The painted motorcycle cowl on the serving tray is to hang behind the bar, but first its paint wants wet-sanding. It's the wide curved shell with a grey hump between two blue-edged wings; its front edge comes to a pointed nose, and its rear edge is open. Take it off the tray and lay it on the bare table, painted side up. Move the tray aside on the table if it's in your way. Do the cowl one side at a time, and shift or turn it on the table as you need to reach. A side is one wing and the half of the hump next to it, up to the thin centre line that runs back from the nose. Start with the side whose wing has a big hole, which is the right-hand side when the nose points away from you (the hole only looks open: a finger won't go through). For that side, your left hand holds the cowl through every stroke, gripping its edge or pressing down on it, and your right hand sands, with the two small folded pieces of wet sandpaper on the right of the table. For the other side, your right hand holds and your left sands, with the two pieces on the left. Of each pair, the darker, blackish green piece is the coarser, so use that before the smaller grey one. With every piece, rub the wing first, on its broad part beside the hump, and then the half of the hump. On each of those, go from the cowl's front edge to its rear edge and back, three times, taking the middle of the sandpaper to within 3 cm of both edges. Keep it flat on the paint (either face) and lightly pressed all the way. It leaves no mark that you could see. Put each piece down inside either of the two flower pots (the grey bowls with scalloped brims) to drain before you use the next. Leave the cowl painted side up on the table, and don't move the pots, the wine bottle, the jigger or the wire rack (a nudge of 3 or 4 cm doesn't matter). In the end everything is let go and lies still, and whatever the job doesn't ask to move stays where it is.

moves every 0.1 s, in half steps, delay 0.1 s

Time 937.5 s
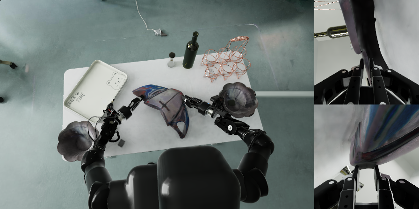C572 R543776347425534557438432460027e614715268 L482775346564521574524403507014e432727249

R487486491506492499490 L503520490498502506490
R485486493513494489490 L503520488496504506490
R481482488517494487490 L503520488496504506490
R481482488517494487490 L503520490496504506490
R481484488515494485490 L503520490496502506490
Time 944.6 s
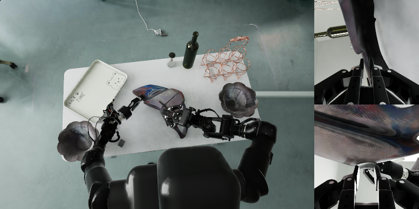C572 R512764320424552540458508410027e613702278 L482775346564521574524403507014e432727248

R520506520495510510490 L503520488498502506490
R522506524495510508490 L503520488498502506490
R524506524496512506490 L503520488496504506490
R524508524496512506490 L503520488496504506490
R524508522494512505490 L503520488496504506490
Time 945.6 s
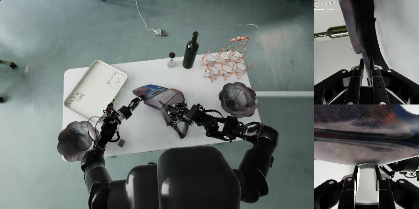C572 R517765326423544546446492416027e616705275 L482775346564521574524403507014e432727249

R524508520496510502490 L503520488498502506490
R524508520496510502490 L503520488496504506490
R524508520496510502490 L503520488496504506490
R524508520496510502490 L503520490496504506490
R523508518496510504490 L503520490496504506490
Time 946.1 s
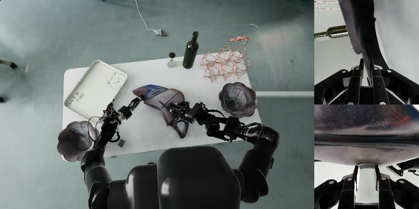C572 R520765330425544549441488420027e616706274 L482775346564521574524403506014e432727248

R523508518496510504490 L503520488496502506490
R523508518496510502490 L503520488498502506490
R523508518496510500490 L503520488498502506490
R523510518496510500490 L503520490496504504490
R523510518498510502490 L503520488496504504490
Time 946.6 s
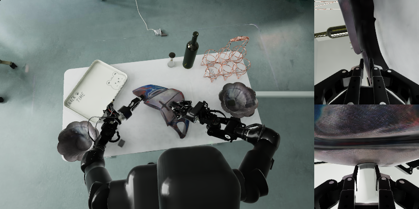C572 R524766333426543552437483425027e617706272 L482775346564521574524403506014e432727248

R523510518498510500490 L503520488496504506490
R523510516498510500490 L503520490498502506490
R523510516498512500490 L503520490498502506490
R523510516496512502490 L503520488498502506490
R521510516496510504490 L503520488496502506490
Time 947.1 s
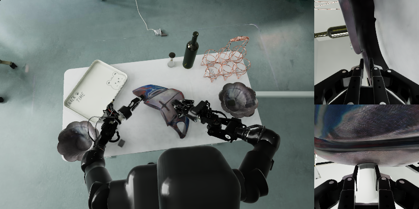C572 R527767336430543556432480430027e617707271 L482775346564520574524403506014e432727249

R521510516496508504490 L503520488496504506490
R521510514494510503490 L503520488496504506490
R521510514494510503490 L503520490496504506490
R521512514496510506490 L503520490496504506490
R521512514496510506490 L503520488498502506490
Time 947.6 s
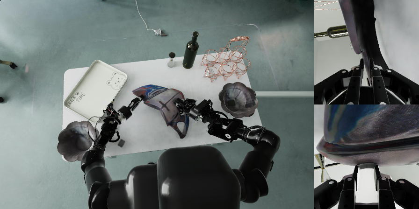C572 R531769339431542559428474436027e618708270 L482775346564521574524403507014e432727248

R519512512494508505490 L503520488498502506490
R521512512494510505490 L503520488496502506490
R523514514494510505490 L503520488496504506490
R527516516494512505490 L503520490496504506490
R523516512493510507490 L503520490496504506490
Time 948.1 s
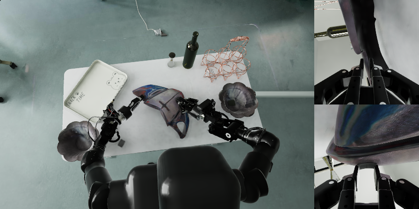C572 R534770341433540562426466442027e617710269 L482775346564521574524403507014e432727248

R521516510491508511490 L503520488498502506490
R523518512487510511490 L503520488498502506490
R523518512485508513490 L503520488498502506490
R519516510483506515490 L503520488496504506490
R519518510483506513490 L503520488496504506490
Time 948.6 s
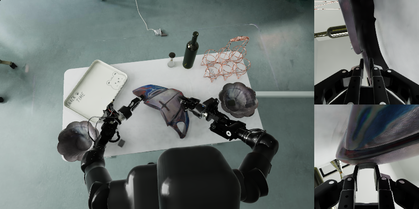C572 R538772344431538562428452450027e617712268 L482775346564521574524403506014e432727248

R516518505485504511490 L503520488496504506490
R514516503489504507490 L503520488496504506490
R514516503489504511490 L503520488496504506490
R512516503487502517490 L503520488496504506490
R514516505486502519490 L503520488496504506490
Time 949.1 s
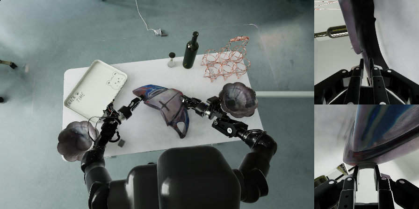C572 R541774346428536560434438458027e616714267 L482775346564521574524403506014e432727248

R508512503491502509490 L503520490496504506490
R504510500 L503520488496504506490
R500506498 L503520488498502506490
R500506498 L503520488498502506490
R500506498 L503520488496504506490
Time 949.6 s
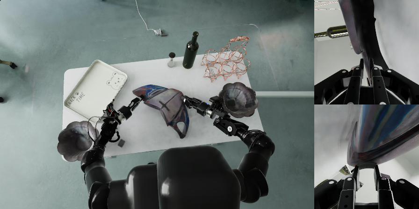C572 R542775347427534559437432461027e615715267 L482775346564521574524403506014e432727248

R500506498 L503520488496504506490
R500506498 L503520488496504506490
R500506498 L503520488496504506490
R500506498 L503520490496504506490
R500506498 L503520488496504506490
R500506498 L503520488498502506490
R500506498 L503520490498502506490
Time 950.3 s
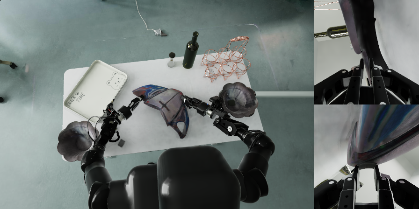C572 R542775347427534559437432461027e615715267 L482775346564521574524403507014e432727249

R500506498 L503520488496502506490
R500506498 L503520488496504506490
R500506498 L503520488496504506490
R500506498 L503520490498504506490
R500506498 L503520490498502506490
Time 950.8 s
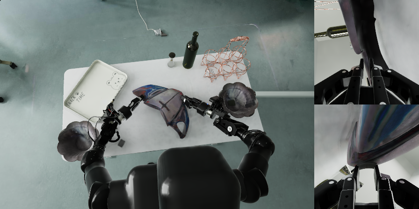C572 R542775347427534559437432461027e615715267 L482775346564521574524403507014e432727248

R500506498 L503520488496502506490
R498500496500494504490 L503520488496502506490
R496494496500490506490 L503520488496504506490
R491492493506492497490 L503520490496504504490
R487488493513494489490 L503520490496504504490
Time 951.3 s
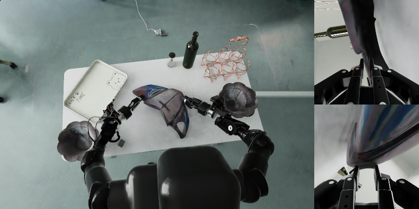C572 R542775346424533556439432459027e615715267 L482775346564521574524403506014e432727248

R483484489515494487490 L503520488498502506490
R481482488517494485490 L503520488498502506490
R481484486517494485490 L503520488496502506490
R481484486515492487490 L503520490496504506490
R481486486511492489490 L503520488496504506490
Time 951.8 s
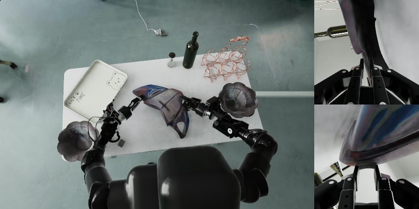C572 R539773344427536558433447448027e617712267 L482775346564521574524403506014e432727248

R481488488509492489490 L503520488496504506490
R481488488507492491490 L503520490496502506490
R481490488507492493490 L503520490498502506490
R483490489507492493490 L503520488498502506490
R481490486507492493490 L503520488496504506490
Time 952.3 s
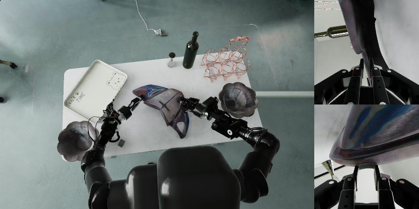C572 R535771342427539556432458440027e618710269 L482775346564521574524403506014e432727249

R481490486507490493490 L503520488496504506490
R483490487506490495490 L503520488496504506490
R483492487506492495490 L503520490496504506490
R485492489506494495490 L503520490496504506490
R483492489506492497490 L503520488496502506490
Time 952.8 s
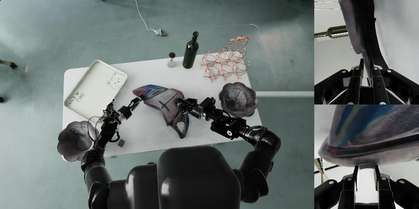C572 R532769339426541553433466434027e618708270 L482775346564521574524403506014e432727249

R485492487504492496490 L503520488498502506490
R485492487504492496490 L503520488498502506490
R485492487504492496490 L503520490496504506490
R485494489504492498490 L503520488496504506490
R485494489502492500490 L503520488496502506490
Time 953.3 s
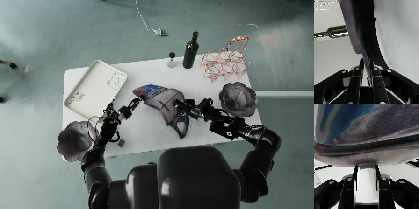C572 R528768336424541550437471428027e618707271 L482775346564521574524403506014e432727248

R483492489502492500490 L503520490498502506490
R483492487504492498490 L503520488498504506490
R481492484504492498490 L503520488496504506490
R483494487504492498490 L503520490496504506490
R483494487504492498490 L503520490496504506490
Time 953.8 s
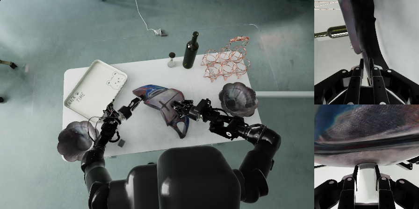C572 R525767333422542547441474424027e617707272 L482775346564521574524403506014e432727248

R483494485504492498490 L503520488496502506490
R483494485504492498490 L503520488496502506490
R483494487504492498490 L503520488496502506490
R483494485504490498490 L503520490496504506490
R483494485504490496490 L503520490498504504490
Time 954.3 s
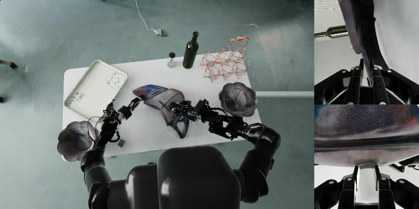C572 R522766330420542543445479419027e617706273 L482775346564521574524403507014e432727248

R483494483504490496490 L503520488498502504490
R483494485504492498490 L503520488496502506490
R485494487504492496490 L503520488496502506490
R483494485504492496490 L503520490496504506490
R483494485504492496490 L503520490496504506490
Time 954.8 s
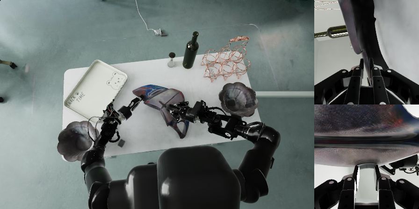C572 R519765327419543539450484415027e616705274 L482775346564521574524403506014e432727248

R485496487504492494490 L503520488496502506490
R485496485504490494490 L503520488496502506490
R483496483505490492490 L503520488496502506490
R483496483505492492490 L503520490496504506490
R483496483505492492490 L503520490496504506490
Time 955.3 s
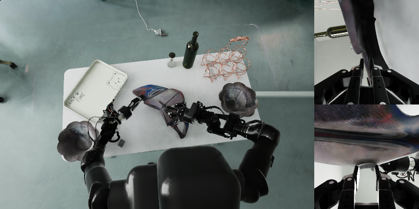C572 R516765324419547536456491411027e616703276 L482775346564521574524403507014e432727248

R485498483505490490490 L503520490498504506490
R485498485505492490490 L503520488498502506490
R489496489502494494490 L503520488496502506490
R489498489505496490490 L503520488496502506490
R491502489509496487490 L503520490496504504490
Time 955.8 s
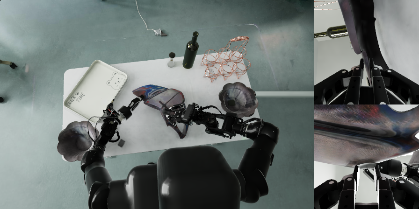C572 R513764321421552533460498408027e614701278 L482775346564521574524403506014e432727248

R487502487511496487490 L503520490496504504490
R491502489505496492490 L503520490496502506490
R493504491 L503520488498502506490
R498504496 L503520488498502506490
R500504498 L503520490496502506490
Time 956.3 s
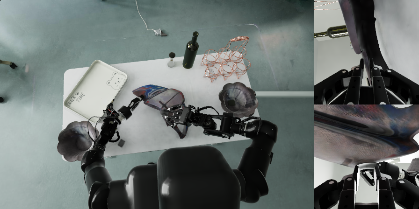C572 R511765319424556534462506408027e613701279 L482775346564521574524403506014e432727249

L503520490496504506490
L503520488496504506490
L503520488496502506490
L503520490498502506490
L503520490498504506490
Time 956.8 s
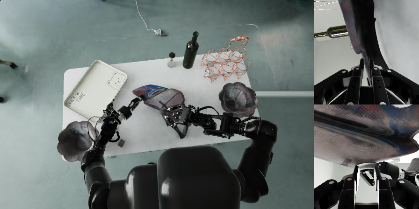C572 R511765319424556534462506408027e613701279 L482775346564521574524403506014e432727248

L503520488496504506490
L503520488496502506490
L503520490496502506490
L503520490496502506490
L503520488496504506490
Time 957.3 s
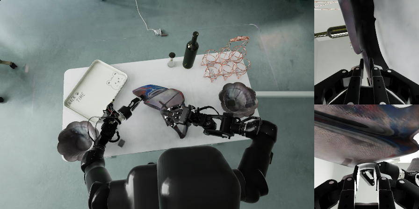C572 R511765319424556534462506408027e613701279 L482775346564521574524403506014e432727248

L503520488496504506490
R502502502504506500490 L503520490496502506490
R503502506510512501490 L503520490496502506490
R507502511504512504490 L503520488496504506490
R511504513497508510490 L503520488496504506490
R515504517495508510490 L503520490496502506490
R520506520495510510490 L503520490496502506490
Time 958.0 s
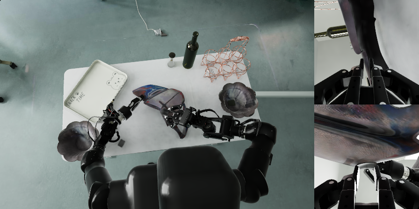C572 R511764320424551540456506410027e613703278 L482775346564521574524403506014e432727248

R522506522495512508490 L503520488496504504490
R522506522495512508490 L503520488498504504490
R524508522496512506490 L503520490498502506490
R524508522496512506490 L503520490496502506490
R524508522496510506490 L503520488496504506490
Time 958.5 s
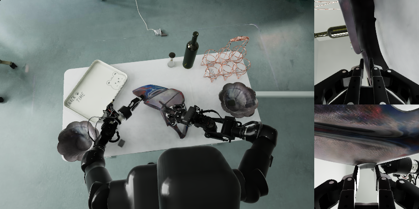C572 R514764323423546543450498413027e615705275 L482775346564520574524403506014e433727249

R526508522496510504490 L503520488496504506490
R526508522496512502490 L503520490496502506490
R522508520496510502490 L503520490496502506490
R522508520496510504490 L503520488496502506490
R524508522496512504490 L503520488496504506490
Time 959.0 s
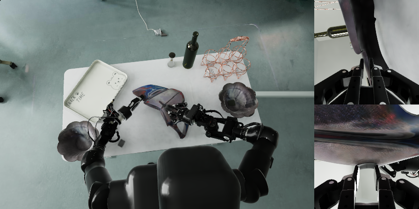C572 R517765327423544547445492417027e616706274 L482775346564521574524403506014e432727248

R524508520496510502490 L503520490496504506490
R524508520496510502490 L503520490496504506490
R524510520496510502490 L503520488498502506490
R523510518496510502490 L503520488498502506490
R523510518496510502490 L503520490498502506490
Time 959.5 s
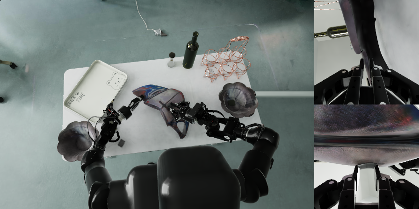C572 R521765330425543550440486421027e617707273 L482775346564521574524403506014e432727248

R523510518496510502490 L503520490496504506490
R525510518496510502490 L503520488496504506490
R525510518496510500490 L503520488496502506490
R525510518496510500490 L503520490496502506490
R525510518496512500490 L503520490498504506490
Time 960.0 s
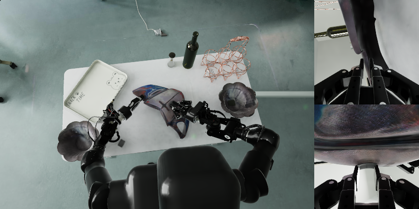C572 R524766333427543553436482426027e617707272 L482775346564521574524403507014e432727248

R525510518498512500490 L503520488498504506490
R525510516498510500490 L503520488496502506490
R523512516496510502490 L503520490496502506490
R523512516496510502490 L503520490496504506490
R523510514496510504490 L503520488496504506490
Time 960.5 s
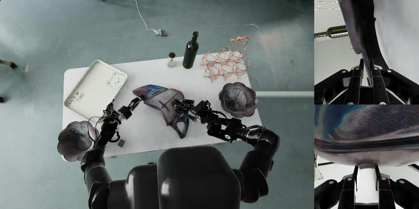C572 R528768336430543557431479431027e617708271 L482775346564521574524403506014e432727248

R521512514496510504490 L503520488496502506490
R521512514496510504490 L503520490498502506490
R521512514494510505490 L503520490498502504490
R523512514494510505490 L503520488496504506490
R523514514494510505490 L503520488496504506490
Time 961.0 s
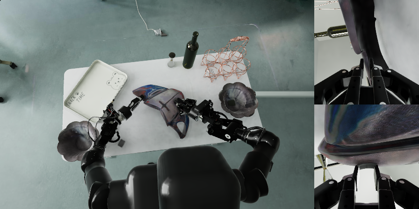C572 R531769339432542560427472437027e617709270 L482775346564520574524403506014e432727248

R521514512494510505490 L503520490496504506490
R521514512494510505490 L503520490496504506490
R521514512494510505490 L503520490496502506490
R523516512493510507490 L503520488498502506490
R523518510491508509490 L503520488498502506490
